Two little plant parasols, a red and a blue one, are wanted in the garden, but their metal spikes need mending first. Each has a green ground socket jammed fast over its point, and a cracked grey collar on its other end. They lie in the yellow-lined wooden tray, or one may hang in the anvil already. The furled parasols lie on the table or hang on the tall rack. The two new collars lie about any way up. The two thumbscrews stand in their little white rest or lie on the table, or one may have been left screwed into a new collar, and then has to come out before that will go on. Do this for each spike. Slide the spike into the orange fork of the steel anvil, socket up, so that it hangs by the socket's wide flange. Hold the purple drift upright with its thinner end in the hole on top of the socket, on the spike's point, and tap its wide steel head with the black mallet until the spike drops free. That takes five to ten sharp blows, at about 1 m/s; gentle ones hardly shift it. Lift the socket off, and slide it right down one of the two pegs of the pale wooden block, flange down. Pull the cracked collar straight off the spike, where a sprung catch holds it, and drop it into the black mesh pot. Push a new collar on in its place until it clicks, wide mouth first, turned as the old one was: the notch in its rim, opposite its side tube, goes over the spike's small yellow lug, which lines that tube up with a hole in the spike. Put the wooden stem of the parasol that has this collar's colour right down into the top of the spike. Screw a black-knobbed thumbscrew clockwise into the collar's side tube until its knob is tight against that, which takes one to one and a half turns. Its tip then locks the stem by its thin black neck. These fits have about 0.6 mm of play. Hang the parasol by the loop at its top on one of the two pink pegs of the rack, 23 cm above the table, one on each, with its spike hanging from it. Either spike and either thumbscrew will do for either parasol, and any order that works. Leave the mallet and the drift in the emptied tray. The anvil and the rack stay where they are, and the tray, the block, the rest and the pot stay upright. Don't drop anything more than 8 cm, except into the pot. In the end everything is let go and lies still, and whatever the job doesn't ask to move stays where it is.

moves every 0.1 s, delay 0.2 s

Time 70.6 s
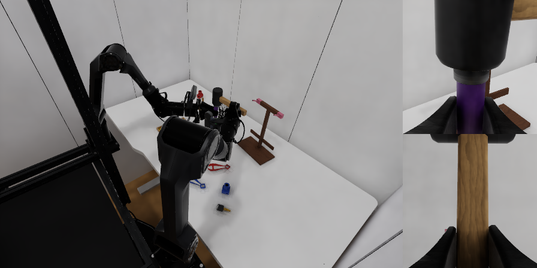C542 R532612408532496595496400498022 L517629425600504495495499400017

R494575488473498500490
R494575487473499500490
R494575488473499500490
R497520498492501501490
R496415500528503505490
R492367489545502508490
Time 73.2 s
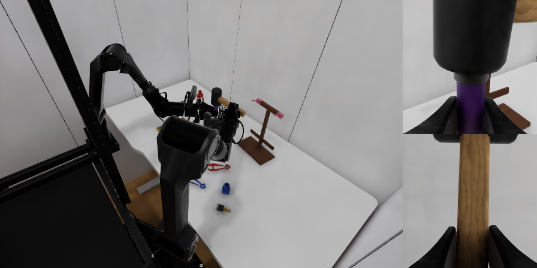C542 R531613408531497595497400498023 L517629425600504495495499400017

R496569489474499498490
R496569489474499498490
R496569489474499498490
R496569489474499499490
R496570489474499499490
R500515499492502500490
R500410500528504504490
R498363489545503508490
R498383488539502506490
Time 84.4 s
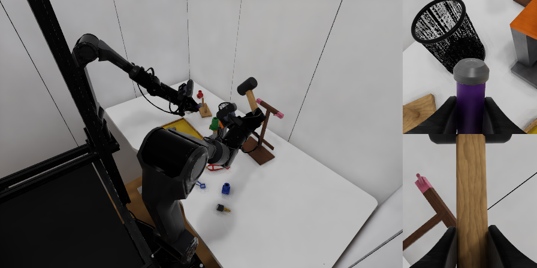C542 R546606391557497582550422462022 L495643449577562517493535407017

R506520487496503509490 L491488515509503503490
R505520487495503508490 L488491514509504505490
R505521487495504509490 L484493515510506507490
R504517489496503507490 L491489512508505503490
R505520487496504508490 L488492511508507505490
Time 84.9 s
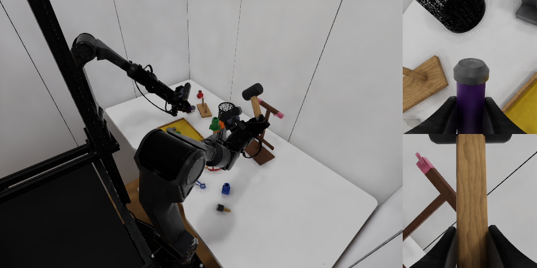C542 R548610387561504579556427460022 L486649454564574520480541411017

R505523484496504510490 L484495510508508507490
R504520486496503508490 L490492509506506504490
R503521486496503508490 L486495507505506505490
R503521486495503508490 L482497507505508507490
R502518489495503507490 L489494506505506504490
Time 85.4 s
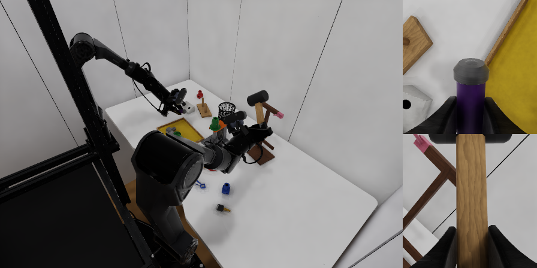C542 R550614383564511576562433458022 L474655457550585519461541417017

R503525483495505511490 L486496504504508505490
R504532476495507515490 L482497504503509507490
R503529478496506513490 L488495504504509505490
R502532476495507515490 L485497502502509506490
R500534474495508516490 L481498502502509507490
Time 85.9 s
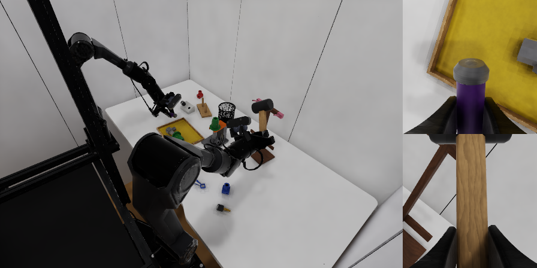C542 R552620377567520572567441454022 L462660457534593514443532424017

R500529478496506513490 L487496504502508504490
R499532476496507514490 L485497503501509506490
R498535473496508516490 L480498504501511508490
R497529478496506513490 L487496505501509505490
R496532475495507514490 L483497506500511506490
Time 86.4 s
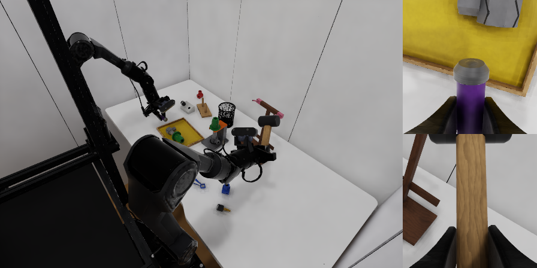C542 R552629369569533565572454447022 L451664455518598508430518431017

R495534473495508516490 L478498509500512508490
R495529478495506513490 L485497509500510505490
R494531476496507514490 L481497511500510507490
R493533474496508515490 L477498515499511508490
R494529476496506513490 L482498516500510507490
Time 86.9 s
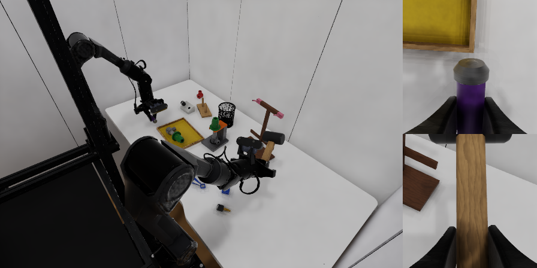C542 R552638361568546556572468439022 L438665456502600501418502442017

R493533474495508515490 L490502516501508504490
R492536471495510517490 L497505517502506501490
R491538469495510518490 L503508516503504498490
R491540468495512519490 L508510514504503496490
R492540469495512519490 L512510513505501494490
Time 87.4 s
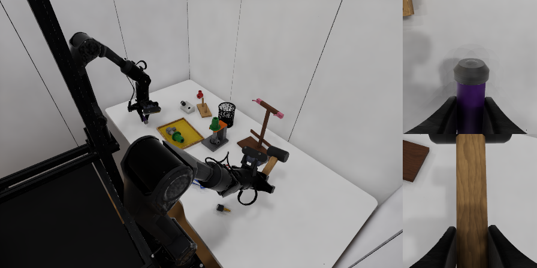C542 R551646352566558547567481429022 L427668458487599495414486451017

R493538472494510518490 L513509512506501494490
R493530478495507514490 L513505511506500494490
R494526482495505512490 L513502510505500494490
R496523484495504510490 L514500510505500493490
R498522485494503510490 L514499510505500493490
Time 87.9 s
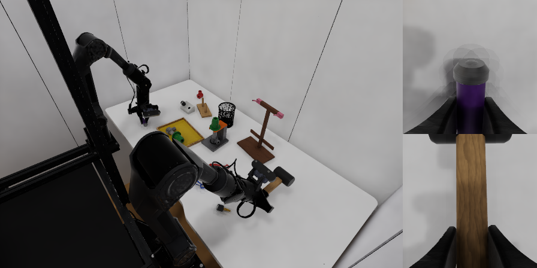C542 R550656343561571536555495417022 L426673459485599495413485454017

R498520487494502509490 L514499510505500494490
R498517489495501507490 L514499510505500494490
R498516490495501507490 L514499509505500494490
R498516490496501507490 L514500510505500493490
R498515490496501507490 L514501510505500493490
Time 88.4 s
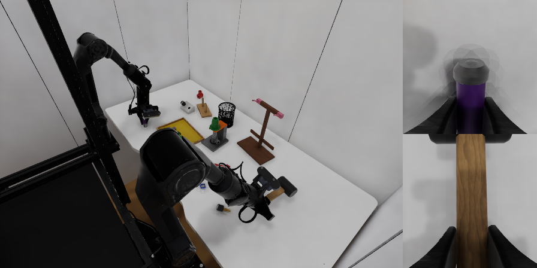C542 R552660339557576531549498413022 L426674459485599495413485454017

R497515491496501506490 L514501510505500494490
R495513493495498505490 L514499509505500494490
R494511494495497504490 L514498509505500494490
R494510495495496504490 L514497510505500494490
R494510495495496504490 L514497510505499494490
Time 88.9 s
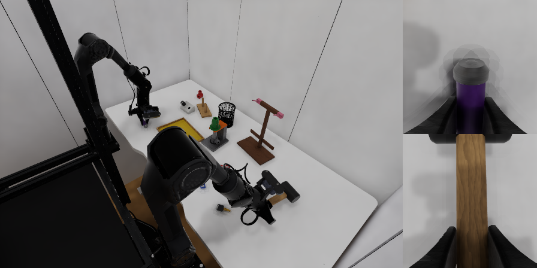C542 R553662337556578528544501410022 L426675459485599495413485454017

R494510495495496503490 L514497510505499494490
R493510495495496503490 L512497508504500494490
R494508496496497503490 L509497506503500496490
R495506497497497502490 L507497504502500497490
R496504498498498501490 L504497503
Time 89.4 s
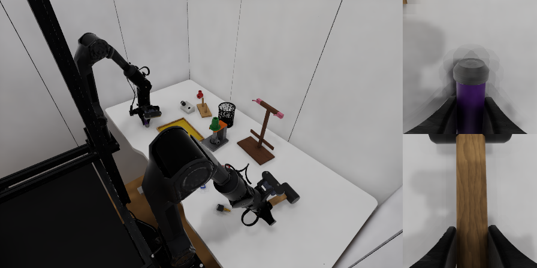C542 R553663337554579527545500411022 L428675460489599498413489453017

R498502499 L503498502
R498502499 L502499501
R498501499
R498501499
hold
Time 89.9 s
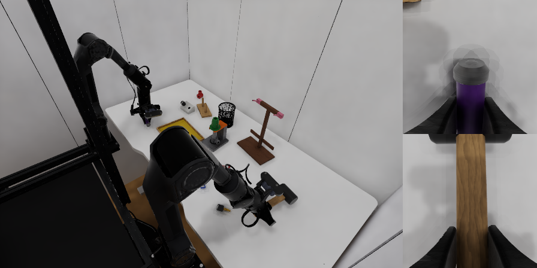C542 R552664336553581527547498412022 L429674461490600499412491453017

hold
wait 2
R501506501
R500512500
R500514500
R500513501
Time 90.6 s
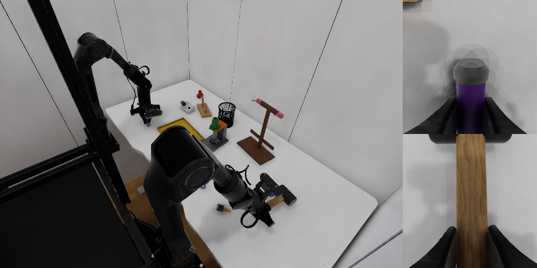C542 R551665336552581526547498412022 L429674461490600499412491453017

R501511502
R502509502
R502508502
R501508502
R500508502
